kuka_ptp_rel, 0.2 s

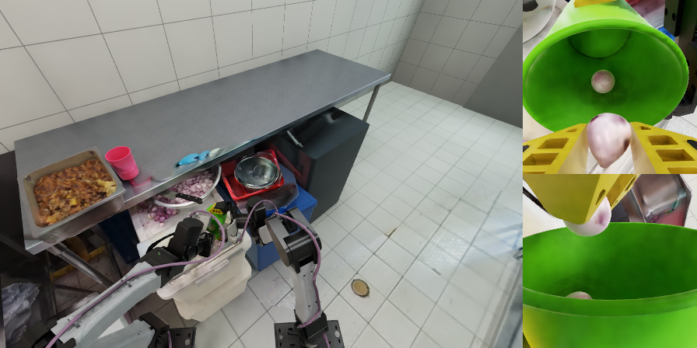R joints 24 117 52 56 -63 -73, 348 83 141, 6 100 -7, 43 4 90, 90. L joints -32 60 38 -21 -13 -11, 282 100 158, 72 -18 -67, -25 -97 -1, 26. Camera -127 -69 877, 70 -4 -71, -5 -100 1

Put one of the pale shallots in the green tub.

R: GRIP(48.8)
L: PTP_REL {A1 0.07, A2 1.46, A3 0.02, A4 1.29, A5 0.01, A6 0.42}
L: GRIP(21.9)
